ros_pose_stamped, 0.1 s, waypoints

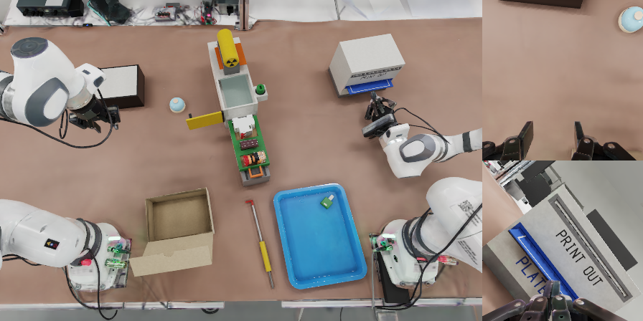R 554 -503 77, 98 18 0, 10 -56 82, 0. L 333 445 252, 0 0 -100, 22 -98 0, 46. Camera -86 18 1053, 35 1 -94, -1 -100 -1
right_pose: {position: {x: 0.5544, y: -0.5031, z: 0.0771}, orientation: {x: 0.593, y: 0.382, z: 0.656, w: 0.268}}
right_gripper: {position: 0.0003}
left_pose: {position: {x: 0.3326, y: 0.4452, z: 0.2522}, orientation: {x: 0.994, y: 0.109, z: -0.001, w: 0.001}}
left_gripper: {position: 0.0464}

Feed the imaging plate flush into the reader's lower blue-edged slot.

right_pose: {position: {x: 0.5724, y: -0.4995, z: 0.0743}, orientation: {x: 0.593, y: 0.382, z: 0.655, w: 0.270}}
right_gripper: {position: 0.0000}
left_pose: {position: {x: 0.3320, y: 0.4449, z: 0.2522}, orientation: {x: 0.994, y: 0.111, z: -0.003, w: 0.001}}
